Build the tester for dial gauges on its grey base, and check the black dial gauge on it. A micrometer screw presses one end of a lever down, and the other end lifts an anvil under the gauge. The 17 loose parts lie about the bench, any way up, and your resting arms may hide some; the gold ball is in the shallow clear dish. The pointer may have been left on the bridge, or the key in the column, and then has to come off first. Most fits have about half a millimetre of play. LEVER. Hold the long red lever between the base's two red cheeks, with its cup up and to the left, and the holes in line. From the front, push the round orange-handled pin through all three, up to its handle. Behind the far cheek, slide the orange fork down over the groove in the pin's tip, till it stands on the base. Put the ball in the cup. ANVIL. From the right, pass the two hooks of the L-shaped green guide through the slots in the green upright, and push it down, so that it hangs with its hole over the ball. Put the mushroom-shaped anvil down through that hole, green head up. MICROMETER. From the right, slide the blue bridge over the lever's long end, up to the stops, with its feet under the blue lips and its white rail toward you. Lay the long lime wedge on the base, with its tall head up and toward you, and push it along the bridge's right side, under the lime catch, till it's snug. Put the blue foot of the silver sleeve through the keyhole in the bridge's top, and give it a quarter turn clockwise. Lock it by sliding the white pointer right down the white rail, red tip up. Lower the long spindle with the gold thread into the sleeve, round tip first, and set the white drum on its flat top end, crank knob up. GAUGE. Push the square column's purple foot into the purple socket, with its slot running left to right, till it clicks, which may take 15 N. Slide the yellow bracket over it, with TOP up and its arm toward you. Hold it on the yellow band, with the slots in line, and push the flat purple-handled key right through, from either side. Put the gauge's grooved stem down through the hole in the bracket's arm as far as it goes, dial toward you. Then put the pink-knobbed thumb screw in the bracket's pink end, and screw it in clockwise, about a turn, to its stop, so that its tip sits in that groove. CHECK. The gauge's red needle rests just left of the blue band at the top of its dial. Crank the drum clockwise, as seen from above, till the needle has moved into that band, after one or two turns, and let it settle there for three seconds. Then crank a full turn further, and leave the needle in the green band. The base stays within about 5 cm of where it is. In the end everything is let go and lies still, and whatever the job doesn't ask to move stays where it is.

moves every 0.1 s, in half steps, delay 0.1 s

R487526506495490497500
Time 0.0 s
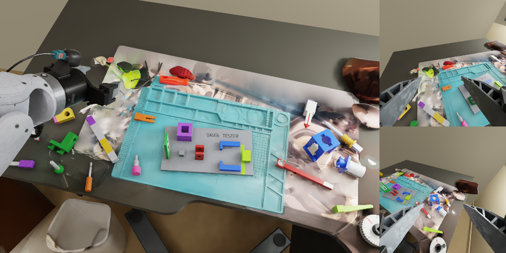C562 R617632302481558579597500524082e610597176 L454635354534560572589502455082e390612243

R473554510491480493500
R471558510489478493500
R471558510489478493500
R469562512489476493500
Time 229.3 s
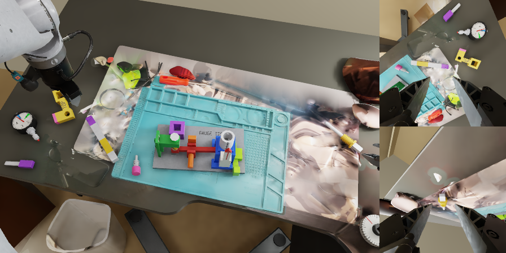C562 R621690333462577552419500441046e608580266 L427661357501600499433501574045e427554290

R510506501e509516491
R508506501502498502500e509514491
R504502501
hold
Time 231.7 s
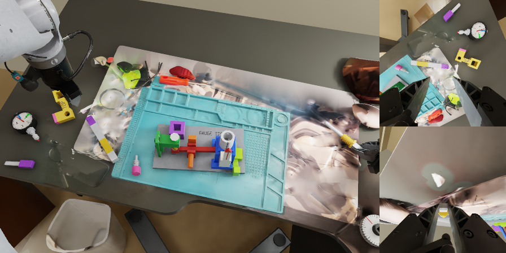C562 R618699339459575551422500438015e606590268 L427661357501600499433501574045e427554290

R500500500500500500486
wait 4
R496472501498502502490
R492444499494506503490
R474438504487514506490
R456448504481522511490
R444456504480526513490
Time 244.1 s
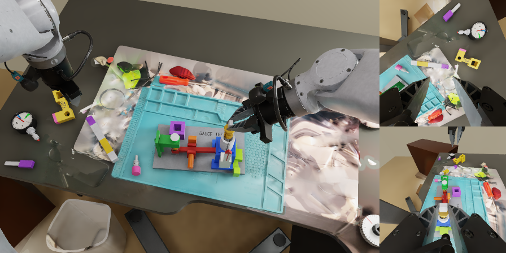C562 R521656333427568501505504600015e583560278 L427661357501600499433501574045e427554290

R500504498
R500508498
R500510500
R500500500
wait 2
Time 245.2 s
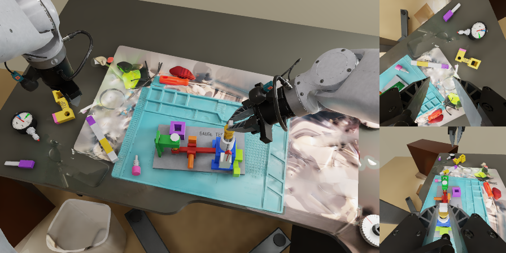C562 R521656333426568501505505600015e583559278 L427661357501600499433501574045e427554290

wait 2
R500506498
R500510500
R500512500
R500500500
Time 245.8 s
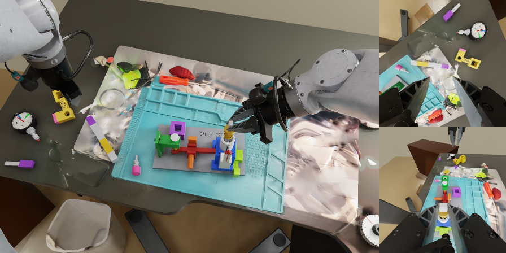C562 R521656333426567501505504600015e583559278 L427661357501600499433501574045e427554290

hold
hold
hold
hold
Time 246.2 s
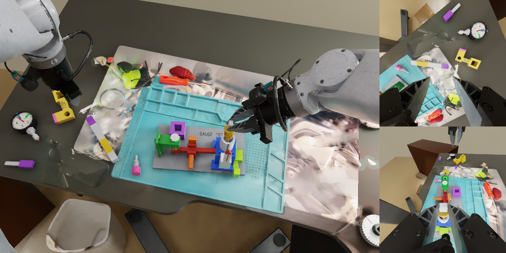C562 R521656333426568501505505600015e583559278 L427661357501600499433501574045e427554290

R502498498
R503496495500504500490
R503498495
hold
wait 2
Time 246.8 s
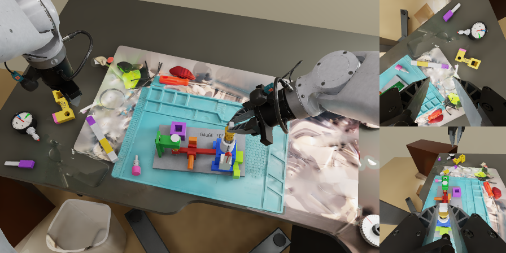C562 R521656332426568502507505600015e584559277 L427661357501600499433501574045e427554290

R502502502
R500508502
R500512502
R500510500
R500500500
hold
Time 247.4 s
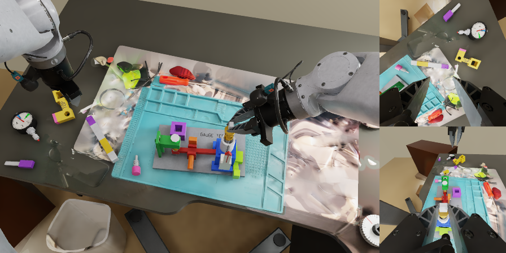C562 R521656332426567502507504600015e584559277 L427661357501600499433501574045e427554290

hold
hold
hold
R501500496
R501498492500502500490
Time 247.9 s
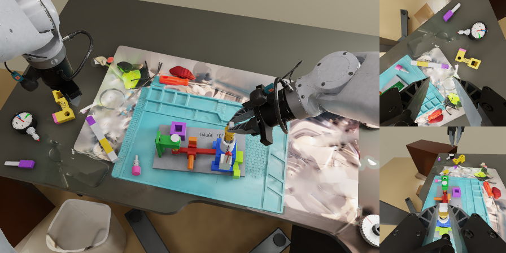C562 R521656332426568502507504600015e584558277 L427661357501600499433501574045e427554290

R501496492
R501498494
hold
hold
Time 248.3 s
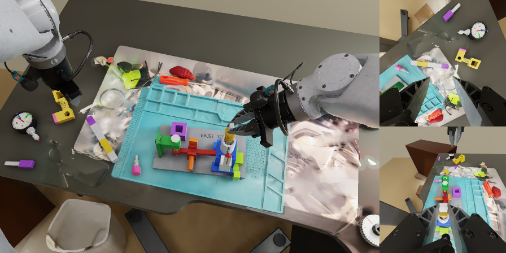C562 R521656331426568503508505600015e584558276 L427661357501600499433501574045e427554290

hold
R500504498
R500508498
R500512500
R500510498
R500500500
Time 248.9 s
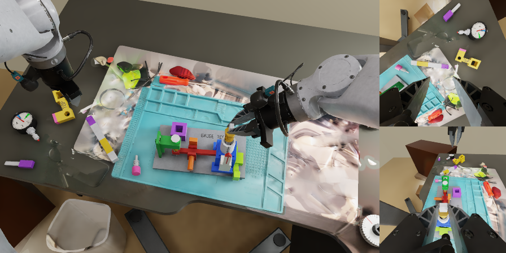C562 R521656331426567503508504600015e584558276 L427661357501600499433501574045e427554290

hold
hold
hold
hold
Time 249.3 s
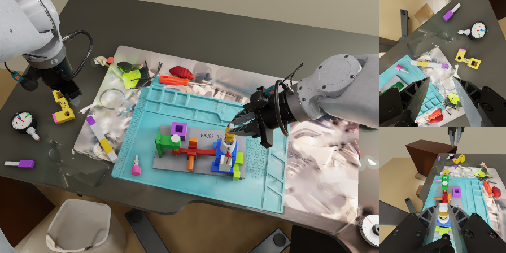C562 R521656331426567503508504600015e584558276 L427661357501600499433501574045e427554290

R500498498500502502490
R499496494502506502490
R499496496
R499498496
hold
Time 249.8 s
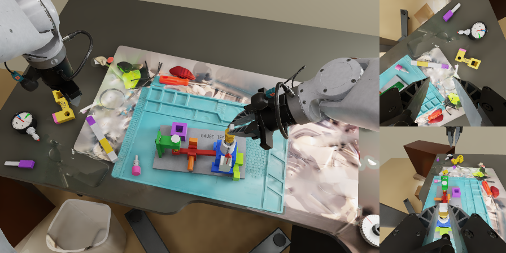C562 R521656330426567505510504599015e585557276 L427661357501600499433501574045e427554290

hold
R500504500
R500508500
R500510500
R500512498
R500514498
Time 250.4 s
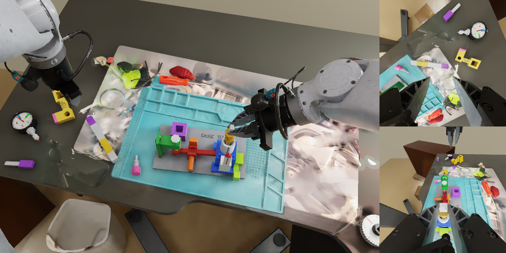C562 R521657330426567506511503599015e585558276 L427661357501600499433501574045e427554290

R500514498
R500514500
R500500500
R500500500
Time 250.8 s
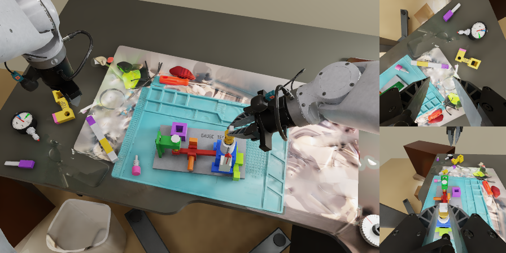C562 R521658330426567505510503599015e585558276 L427661357501600499433501574045e427554290

hold
hold
hold
R500502500500500500514
R500502500500500500512
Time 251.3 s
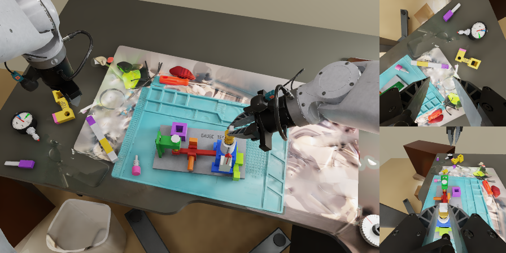C562 R521658330426567505510504599016e585558276 L427661357501600499433501574045e427554290

R500500500500500500510
hold
hold
hold
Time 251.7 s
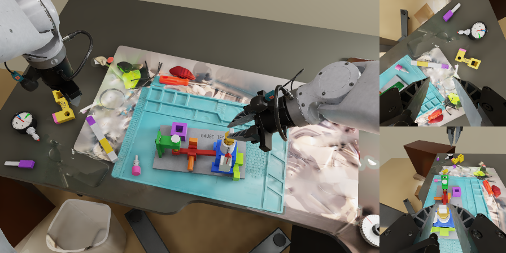C562 R521658330426567505510504599026e585558275 L427661357501600499433501574045e427554290

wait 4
R518484500
R536468499
R557476490503496495500
R568490479505494489500
R565498475503494490500
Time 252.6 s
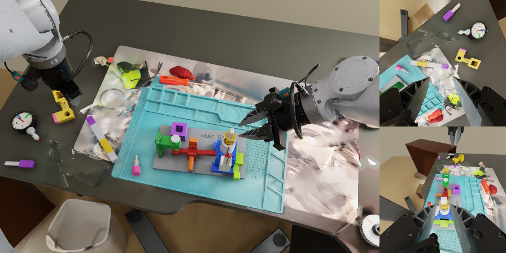C562 R531654327428570504507502600026e589555272 L427661357501600499433501574045e427554290

R561506473504492487508e531492474
R560518469504490485509e529496476
R558520468504490487505
R541514478503492492500
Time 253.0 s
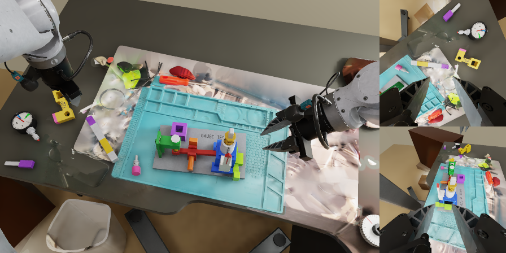C562 R543657321436576500499499600034e592553268 L427661357501600499433501574045e427554290

R541514476503492490505
R552520471504490485505
R562522465504490483500
R541514476503494490500e518498483
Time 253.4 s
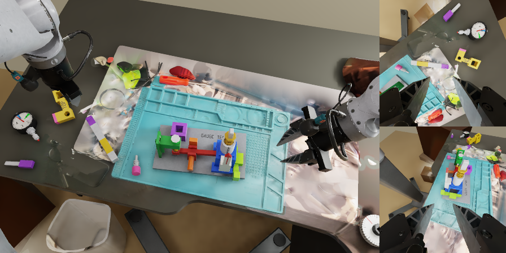C562 R554662315443582498492497600038e594552265 L427661357501600499433501574045e427554290

R541514476503492490506e520500481
R551518473504490487506
R560522467504490485500
R539514476503494492500
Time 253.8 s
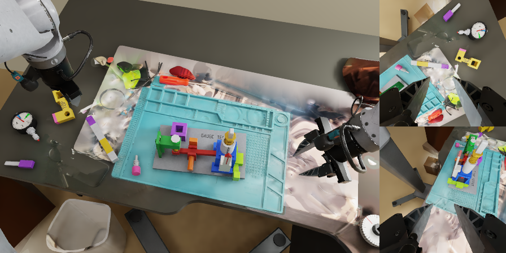C562 R564665310452588496484495599043e596551262 L427661357501600499433501574045e427554290

R541516474503492490500
R552520471504490485500
R560522466504490485500
R539514476503492492500e516500482
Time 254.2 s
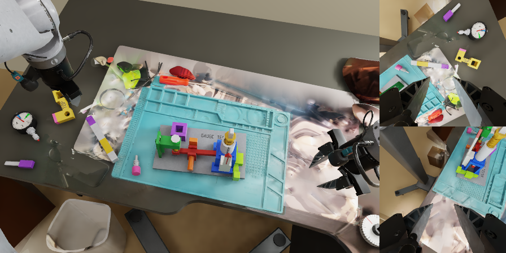C562 R574669304460592496477494597043e598549260 L427661357501600499433501574045e427554290

R541516474503492490500e516502482
R550520471504490487500
R558522464504490485500
R539516474503494490500
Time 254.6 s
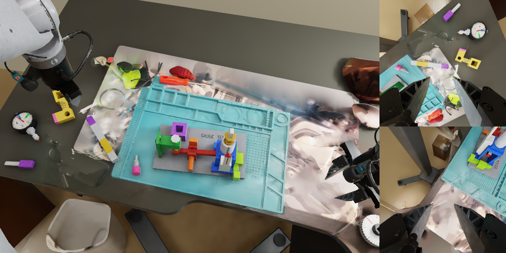C562 R584673299470595496469494595043e600549257 L427661357501600499433501574045e427554290

R539516476503494490500
R552520471504490485500
R562524463504490485500
R539516474503494492500
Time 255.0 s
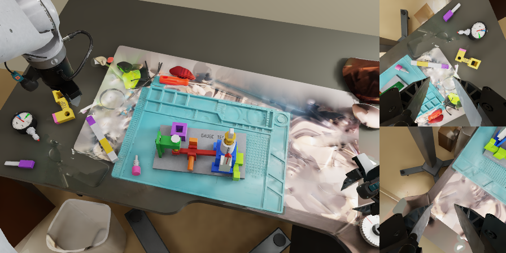C562 R594677293479598496462495592043e601549255 L427661357501600499433501574045e427554290

R539516474503494490500
R550520471504490485500
R558522464504490485500
R539516474503494490500
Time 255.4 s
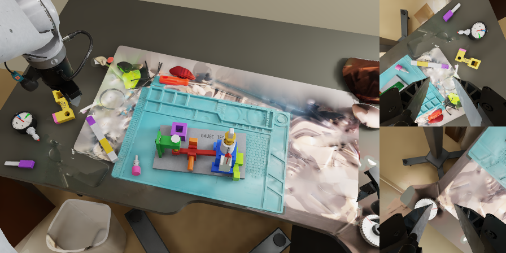C562 R604681288489599498455497589043e603549253 L427661357501600499433501574045e427554290

R531514478501494492500
R530514482501494492500e514506488
R530512480501496494500e514508486
R522510485501496496500
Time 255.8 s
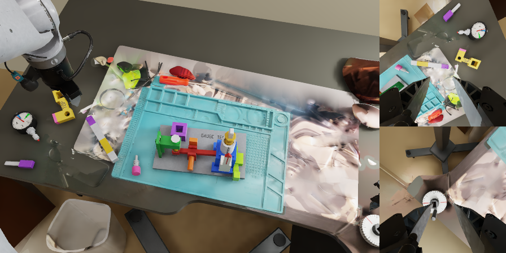C562 R610684284495600499451498587043e604550252 L427661357501600499433501574045e427554290

R518508487501496496500
R515508490501498496500
R511506490
R509506491500498498500
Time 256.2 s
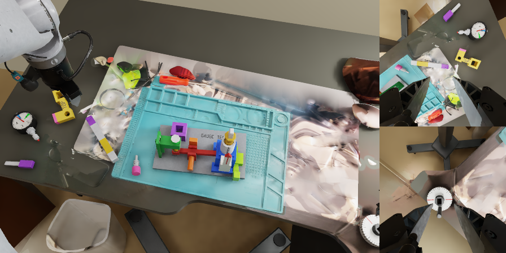C562 R614685282498600500449499586043e605550251 L427661357501600499433501574045e427554290

R509504493
R509504493502498498500
R509506493
R505504493
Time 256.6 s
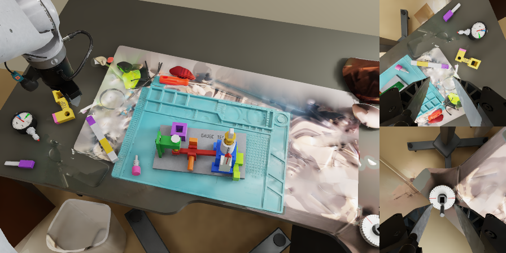C562 R616686281499600501448499585043e606551250 L427661357501600499433501574045e427554290

R503502495
hold
hold
hold
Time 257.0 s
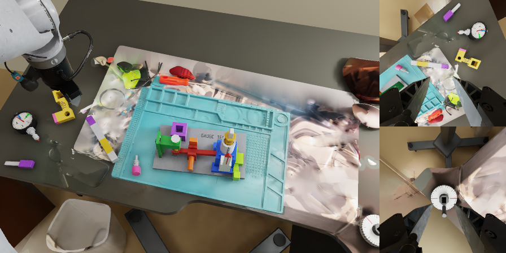C562 R616686280499600500448499585043e606552251 L427661357501600499433501574045e427554290

hold
R502518502500498498500
R503532504
R500536502498496498500
R500524500
R500520500
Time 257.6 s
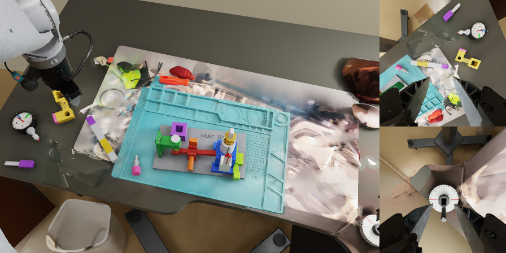C562 R616691281501600500446501584043e607555253 L427661357501600499433501574045e427554290

R500518500
R500518500
R500514500
R500512500
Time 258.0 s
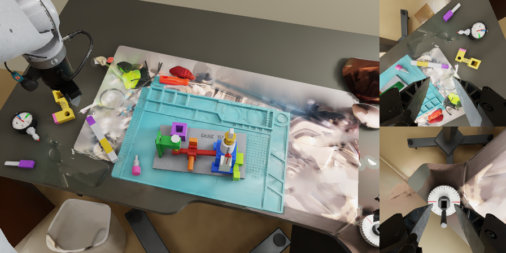C562 R617694281501600500446501584043e608557254 L427661357501600499433501574045e427554290

R498512502
R498512502
R500512500
R500508500500500500460
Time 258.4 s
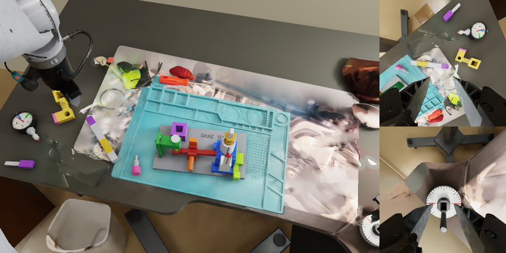C562 R617696281501600500446501584043e608559255 L427661357501600499433501574045e427554290

R500504500500500500460
R500500502500500500470
R500500502500500500475
R500500502500500500474
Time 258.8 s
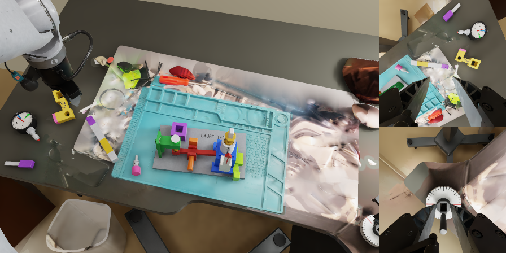C562 R617697281501600500446501584026e608558255 L427661357501600499433501574045e427554290

R500502500500500500474
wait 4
R494472503
R491446505500498500490
R463424525502488500490
R439420539502482500490
R420420547502478500490
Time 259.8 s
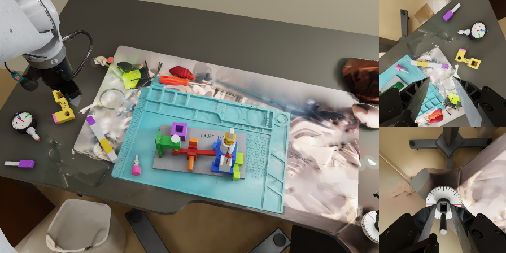C562 R610685284500600499441501581026e603550253 L427661357501600499433501574045e427554290

R418422548502476500490
R416426548502474500490
R416428550502476498490
R425444545502478498490
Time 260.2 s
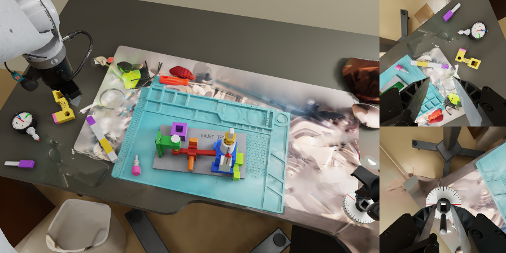C562 R593670293500600499429501570026e594541253 L427661357501600499433501574045e427554290

R434460537502480500490e470480504
R440468531500482500490
R459478522500488500490
R461476524502488500490
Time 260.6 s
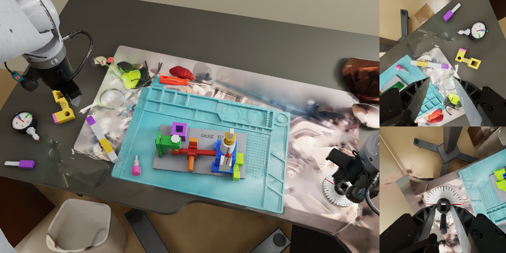C562 R581664299500600500421500561026e588537254 L427661357501600499433501574045e427554290

R451472527500486500490
R438468535500484500490
R461478526502490498490
R461480524502488498490
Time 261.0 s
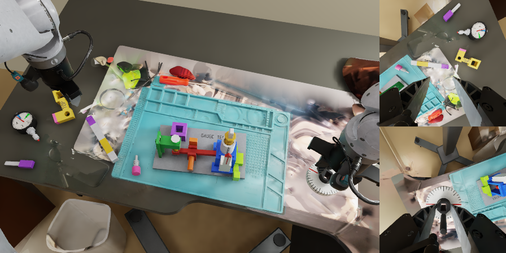C562 R572659304500600500416500554026e583535256 L427661357501600499433501574045e427554290

R451474527500486498490
R438468535500482500490
R461480524500488500490
R461480524502490500490
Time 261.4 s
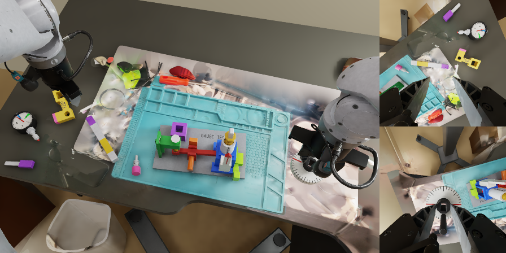C562 R563654309500600500411500546026e577534258 L427661357501600499433501574045e427554290

R449474525500486500490
R436468533500482500490
R459480524502488498490
R459484524502488498490
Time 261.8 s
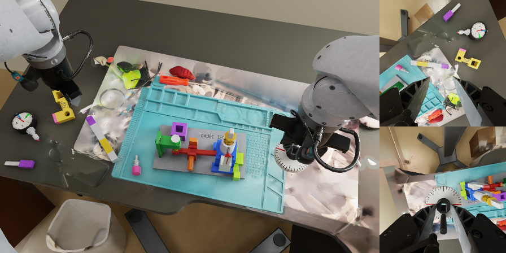C562 R553649314500600500407500538026e572533260 L427661357501600499433501574045e427554290

R447482527500486500490e478506517
R434478535500484500490e473508522
R457486522500490500490
R455492524500488500490
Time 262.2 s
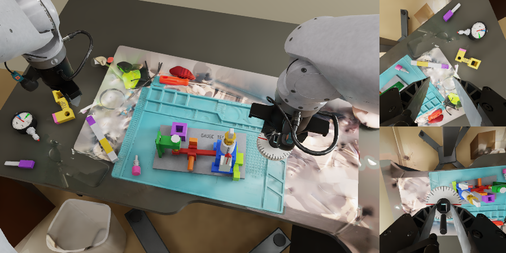C562 R543646319501600500404501529026e567534263 L427661357501600499433501574045e427554290

R445492528500484500490
R436492531500482500490
R455496522500488500490
R464504519500490500490
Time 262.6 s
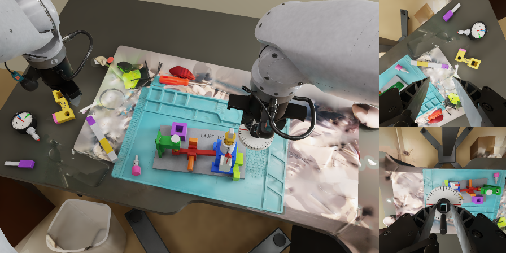C562 R533644325501600500402501520026e562536267 L427661357501600499433501574045e427554290

R468508517500492500490
R470508514500492500490
R475506511500494500490
R481506509500494500490
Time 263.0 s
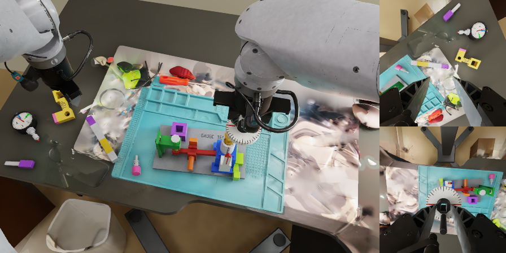C562 R528645327500600500401500515026e558539270 L427661357501600499433501574045e427554290

R485504506
R487504506500496500490
R487502506e506512511
R489502506e508512511
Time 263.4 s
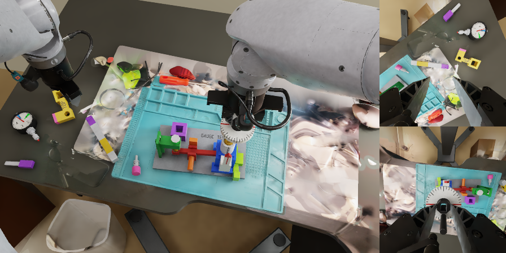C562 R525646329501600500401501512026e557540272 L427661357501600499433501574045e427554290

R489502506500498500490
R491502505
R490502503
R494500501
